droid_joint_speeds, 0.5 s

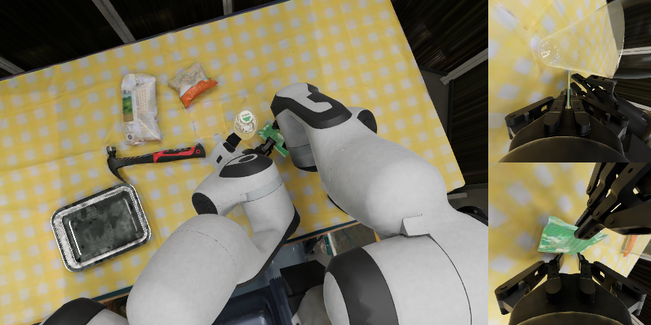R joints -10 23 7 -136 77 161 98, 512 -263 31, 29 35 -89, 58 67 46, 30. L joints -46 34 -1 -110 -143 171 15, 466 -215 67, 39 -56 -73, 41 -60 68, 6. Camera 324 -108 973, 13 -3 -99, -24 -97 0

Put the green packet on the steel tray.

[0.00, 0.01, 0.00, 0.01, 0.00, 0.00, 0.00, 0.65, 0.01, 0.00, -0.01, -0.01, 0.01, 0.00, -0.01, 0.99]
